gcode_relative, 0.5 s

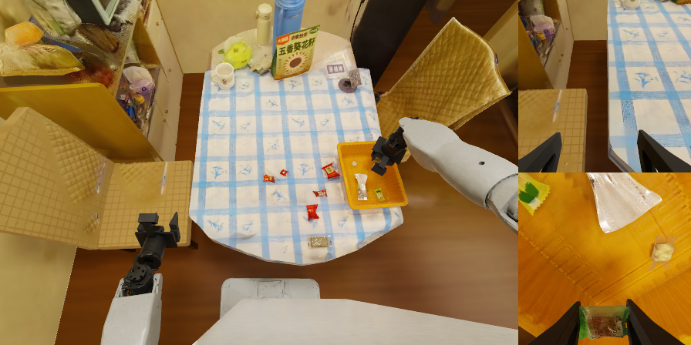R 594 -396 81, 1 0 -100, 56 83 1, 35. L 348 344 188, 89 0 -47, 0 -100 0, 61. Base. Head 0 66. Camera 161 59 959, 40 0 -92, 0 -100 0

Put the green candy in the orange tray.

T1 G91 G1 X-1.7 Y1.5 Z-37.2 A0.5 B0.0 C0.5 S30.3
T2 G91 G1 X0.0 Y0.0 Z0.0 A0.0 B0.0 C0.0 S61.0
